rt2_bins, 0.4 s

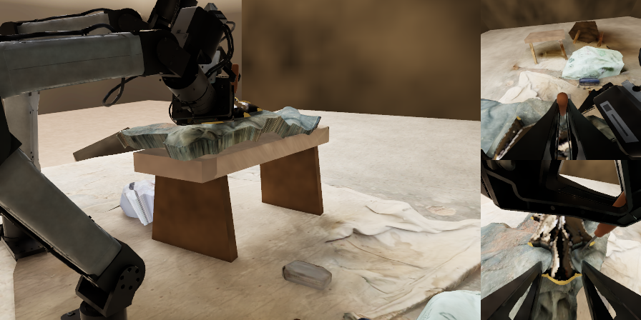R 284 -127 304, 72 52 -47, 62 -77 10, 57. L 323 -133 380, 32 -86 -39, -94 -33 -5, 13. Camera -189 -745 415, 64 73 -24, 75 -66 0

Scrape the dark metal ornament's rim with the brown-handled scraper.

0 128 128 128 128 128 128 213 128 128 128 128 128 128 255
